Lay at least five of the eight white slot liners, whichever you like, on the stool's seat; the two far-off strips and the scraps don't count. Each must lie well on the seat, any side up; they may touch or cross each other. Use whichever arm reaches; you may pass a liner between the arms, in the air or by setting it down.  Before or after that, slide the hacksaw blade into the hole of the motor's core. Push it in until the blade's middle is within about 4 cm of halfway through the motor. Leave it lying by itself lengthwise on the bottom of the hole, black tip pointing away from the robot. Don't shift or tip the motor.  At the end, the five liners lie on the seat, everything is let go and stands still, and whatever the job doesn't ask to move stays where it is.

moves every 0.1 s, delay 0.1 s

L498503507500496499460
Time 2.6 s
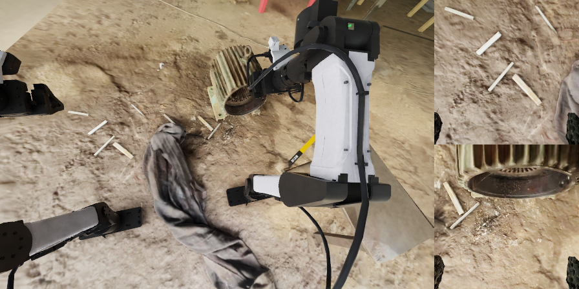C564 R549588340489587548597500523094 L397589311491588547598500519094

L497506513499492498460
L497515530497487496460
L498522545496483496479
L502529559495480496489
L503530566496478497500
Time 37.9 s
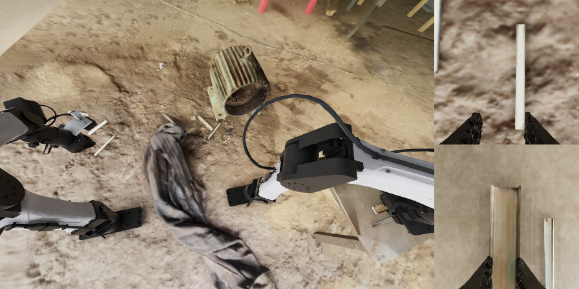C564 R634605255547587512524501403018 L386653317510595530587506451034

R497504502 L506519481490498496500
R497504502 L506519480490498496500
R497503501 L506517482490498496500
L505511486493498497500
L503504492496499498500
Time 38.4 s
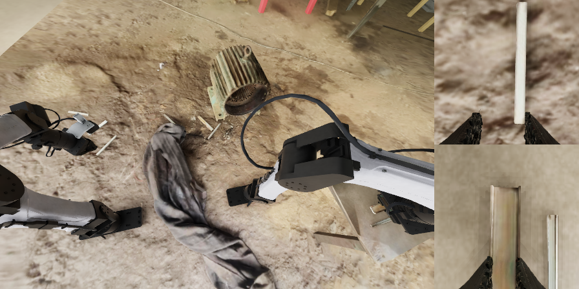C564 R633606255547587512524500403018 L386657314512596524588502452034

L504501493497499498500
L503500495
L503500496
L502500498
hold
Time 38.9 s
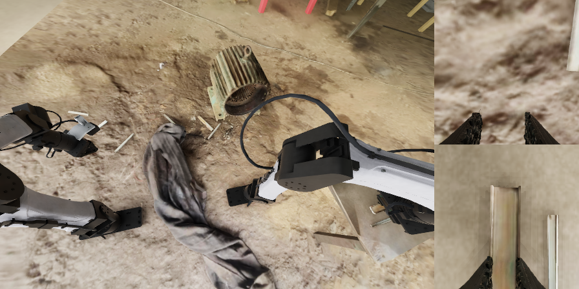C564 R633606255547587512524500403018 L387657312513597522588499452034

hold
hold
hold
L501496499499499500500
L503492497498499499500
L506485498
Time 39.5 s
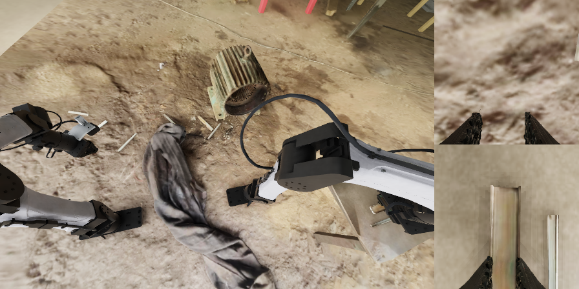C564 R633606255547587512524500403018 L388658311514597520588497453034

L508477503499498500500
L517471513502498502500
L525466522505497504500
L539472527507499504500
L545480528507500504500
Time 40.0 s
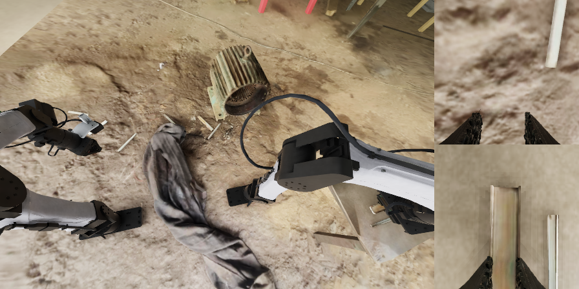C564 R633606255547587512524500403018 L396652313515597518589495454034

L541493524507501503500
L534504520507501503500
L518511515506500503500
L507511515508500503500
L501508515507501503500
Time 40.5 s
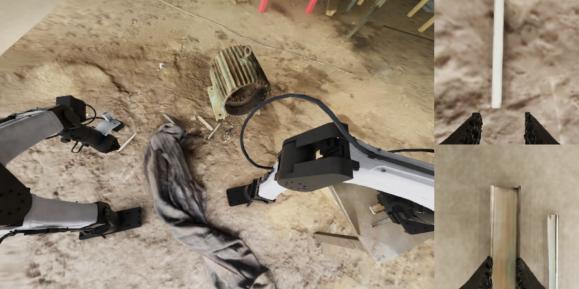C564 R633606255547587512524500403018 L410656315515597516587494452034

L500507512506501503500
L499502513506501503500
L500501512505502502500
L500500513505502502500
L500499513505502502500
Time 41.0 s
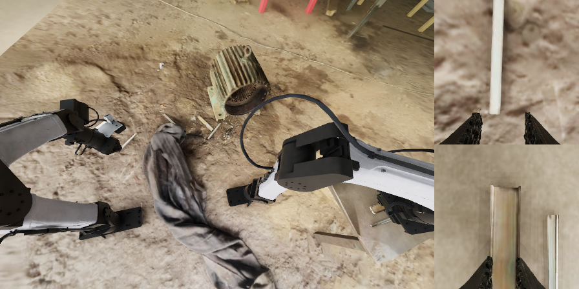C564 R633606255547587512524500403018 L410658315515597517588495452034

L500499513505502502500
L500499513505502502500
L500499511504501502500
L499499508503501501500
L499499505
L499499503
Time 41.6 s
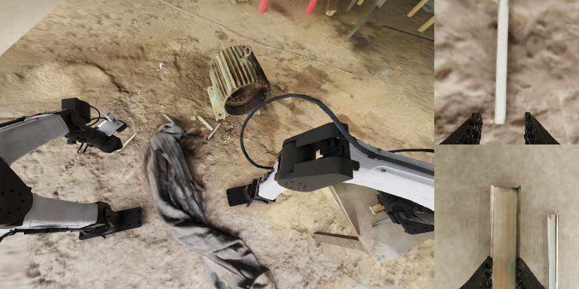C564 R633606255547587512524500403018 L410658318514597520587498451034

hold
hold
hold
R500500500501500500516 L499502500
R500500500500500500516 L499505501
R500500500500500500514 L499506500
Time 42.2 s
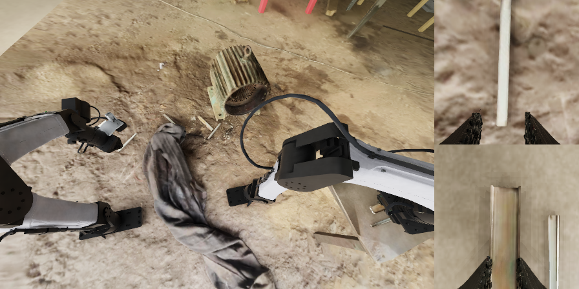C564 R633606255548587512524501403032 L410658318513597521587498451034

L500508500500501500500
L500509499
L500510497
L500511496499502500500
L500512496
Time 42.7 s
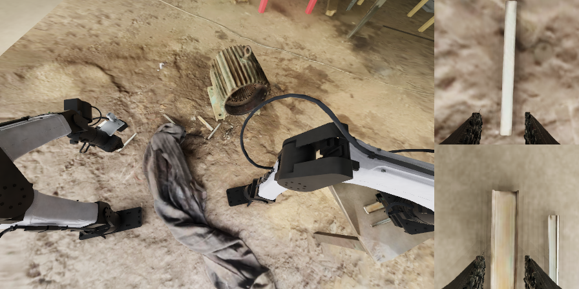C564 R633606255548587512524501403032 L410660319513597521587499451034

L500511496
L500511496
L500511496
L500511496
L501512495
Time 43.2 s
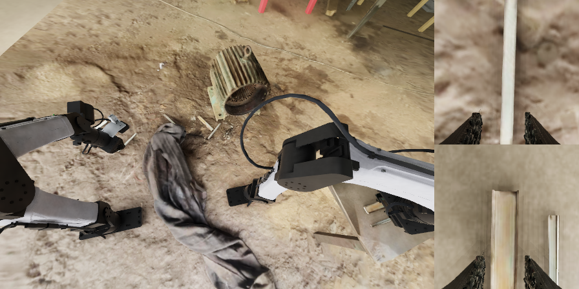C564 R633606255548587512524501403032 L410663319513597521587499450034

L501512496
L500512496
L500511496
L500512495
L501513493
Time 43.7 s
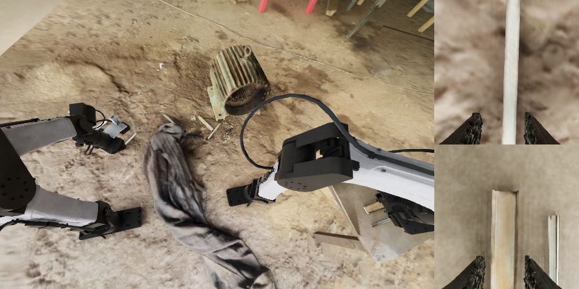C564 R633606255548587512524501403032 L410665320513597523587500450034

L501514492
L500500500500500500500
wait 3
L499501500
L499502500
L500502500500500500466
L500502500500500500466
L500503499499500500486
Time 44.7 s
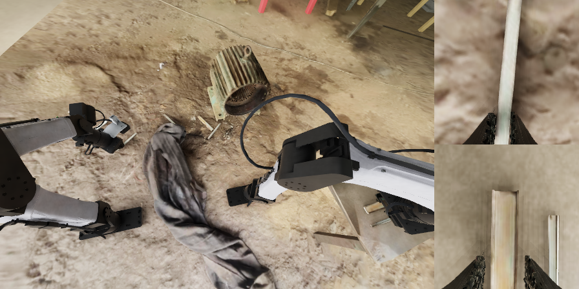C564 R633606255548587512524501403032 L410665321513596523587500450008

L500502498499500500493
L500502498499500500493
L500502498499500500493
L500502498
L500502498
L500502498
L500502499
L500502498
L500502498
L500502499
L501502499
R497497501501500501500 L502498495498500499493
R494493502501501503500 L503495492497499498493
R492485510503500503500 L508481493498497495493
R491476517505501503500 L514468496499495493493
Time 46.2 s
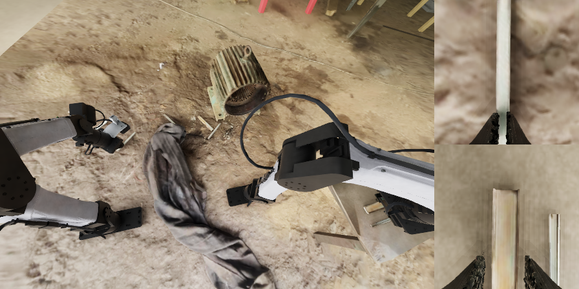C564 R633604256547587513524501403032 L410665320513596523587500450008

R487475533508500503537 L526450503504491487493
R482480551512498505537 L536434511510488482493
R473488568516496507519 L550430516514486476493
R466488576518495506500 L558434516514485471493
R459490579519494506500 L562447512511485467493
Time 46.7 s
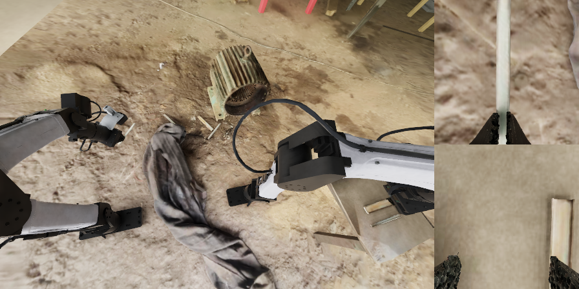C564 R628597274545586524531510405068 L420648324524591535592491461008

R454497579520493509500 L563454510508485465493
R451503576521493512500 L561461507506487463493
R451506574520492514500 L560465506506488463493
R449507571520492515500 L557464505505489462493
R450506570520491514500 L556461505505491462493
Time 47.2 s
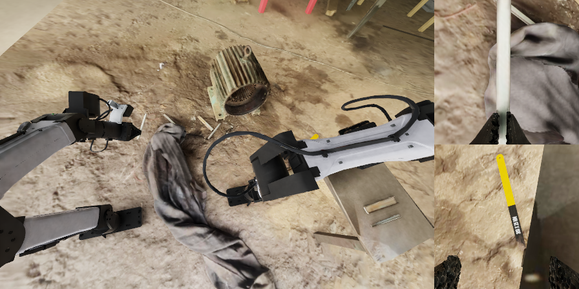C564 R608598304529583547544532416068 L441641325548577543588458476008

R449506567520490515500 L553456505504492462493
R447505566520490516500 L551454503504494462493
R444504563519489517500 L548450500503496462493
R440503561519488518500 L545448497502497461493
R436501556519487519500 L542443495501499462493
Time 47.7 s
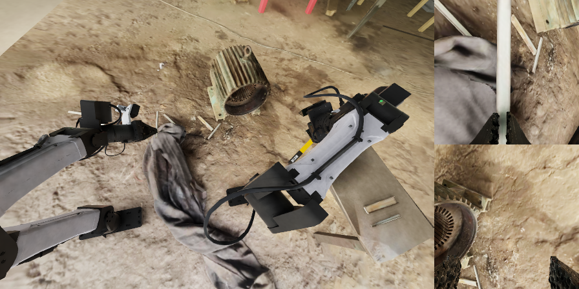C564 R584604328502576565550555434068 L458633325569555547567427488008

R433498553519487519500 L539441492501500462493
R429494548519486520500 L536437489500502462493
R426490544519485521500 L533435485500504463493
R423486536518484523500 L528433482499505463493
R420483530518483523500 L525431479499506464493
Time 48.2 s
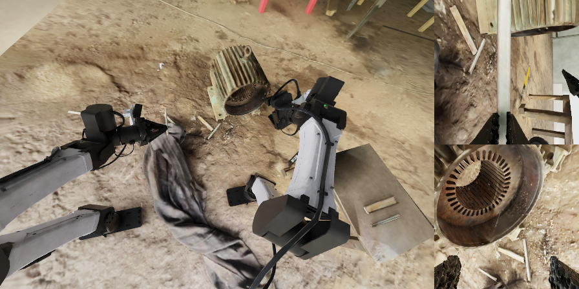C564 R554609343469562572548576455068 L470621322584528547533405498008

R417479520517482524500 L522436479500506468493
R416475513517481525500 L520439479501507471493
R418471502517481526500 L519450483503506479493
R419468494517481527500 L518460487504505485493
R424464482517481527500 L516471490505505491493
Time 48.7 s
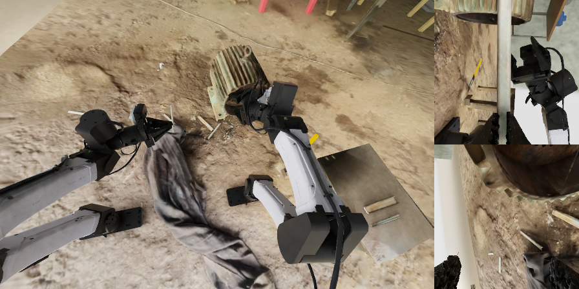C564 R520609344436540565533591476068 L477608318590506542504400505008

R428459475517481528500 L512480493506504495493
R436457468516482528500 L507484497506502497493
R442456463515482528500 L504485498506501497493
R451462469513486524500 L502483498507500497493
R457467477512490520500 L501482498507500497493
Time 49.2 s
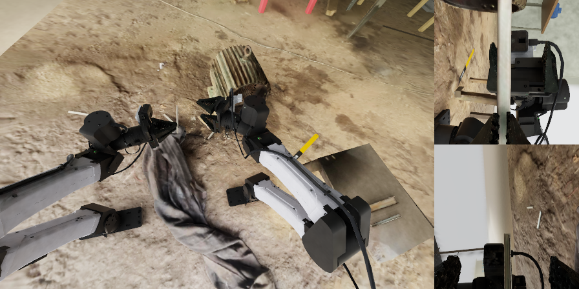C564 R492604328411512545510599493068 L480608317592504539502400506008

R462477494509496514500 L501483498507500497493
R465489505505500509500 L501484498506500498493
R472496512503502506500 L501485498506500498493
R477495514503503505500 L500488499505500499493
R484491513504503505500 L499489499504500499493
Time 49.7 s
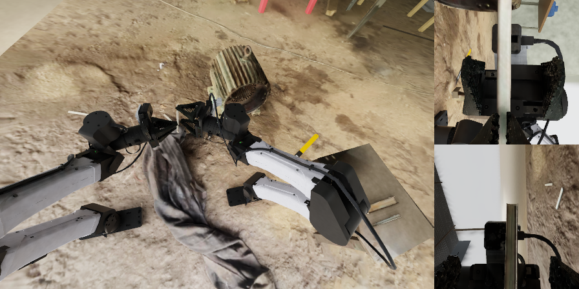C564 R479607326408508537506600494068 L481606316592502539500400503008

R487487510504502505500 L499491499503499499493
R491482508505502505500 L500494500
R493479507505502506500 L500497501
R494479507505502506460
R495480507505502505460
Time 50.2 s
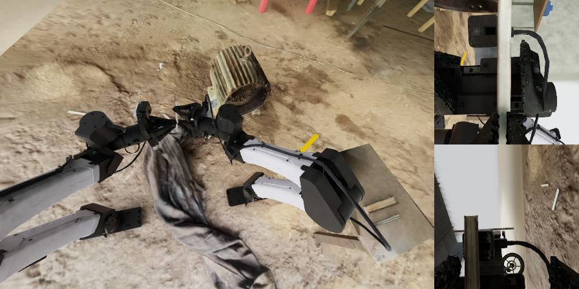C564 R477609327408508537506600494050 L480603316592499540499400500008

R495481507504502505460
R496489506502502503470
R496493505501502502480
R498500503500502500493
R498500503500501500493 L501499498
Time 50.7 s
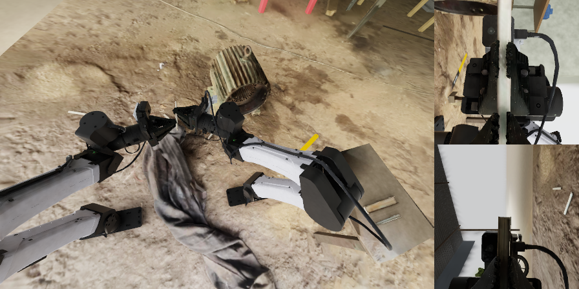C564 R476604328408502538501600498008 L480604317591500542499400501008

R498500502500501500493 L501500498
R498500502 L501500498
R499500502 L501499498
R499500502 L501500498
L502499498
L502500498
L502500498
L502500498
L502500498
L502499497500502500514
L502499497500502500514
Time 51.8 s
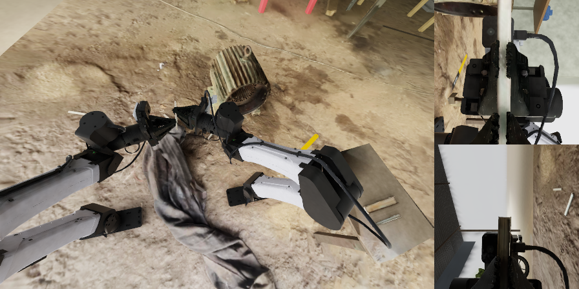C564 R476604328408502539501600498008 L480604317591500542499400501010

L502499498500502500512
R501497500
R501495499
R501496499
R505502496499499498493 L496503498500501501500
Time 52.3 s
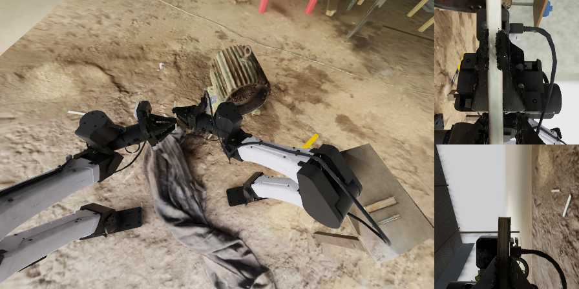C564 R475605329408502540501600497008 L481603316592499540499400500021

R509508494498498496493 L494504495499502501500
R522516497496500491493 L487507492499502502500
R533525500494502486493 L480511492500501504500
R547531509492506480493 L473520495501499509500
R554536514491508476493 L471533498499498513500
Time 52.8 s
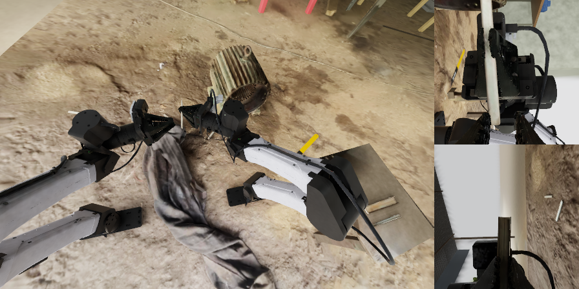C564 R484606332412511546509599494008 L476601315592498538501400494021

R561535516489510474493 L473546506498497518520
R564531515488510473493 L475552512498497521520
R569528507486510474493 L477552517500498524511
R572527500485510474493 L476552521500498525500
R575525490484510475493 L473553519500499527500
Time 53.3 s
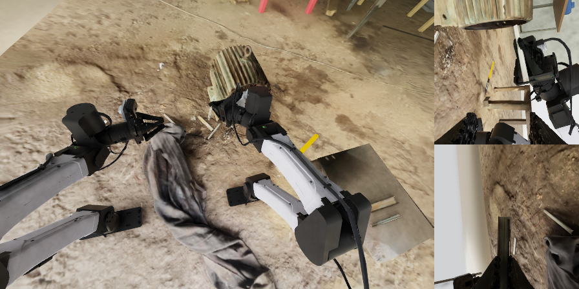C564 R513611344434540564535591479008 L467612322589517543524403489041

R575522484483510477493 L470554516500499528500
R575516478484511478493 L465554515499499529500
R574512476484511479493 L462554512498500529500
R573509471484511480493 L459553509497501529500
R574508469483512480493 L457551506497503530500
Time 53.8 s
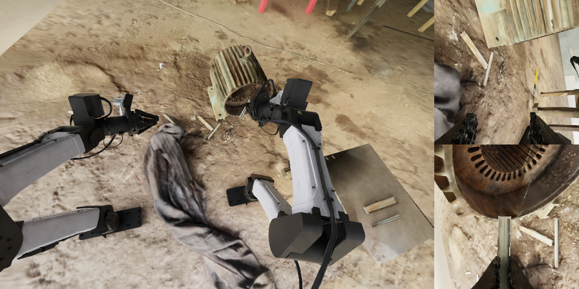C564 R547610343465562570550576458008 L455625332579539547552416482041

R572506463482512481493 L454548502496505530500
R569504459482511482493 L452546499495506530500
R566500454482511483493 L449544495493508529500
R563499451483510484493 L448543491492509528500
R560497447482510486493 L446540488491510527500
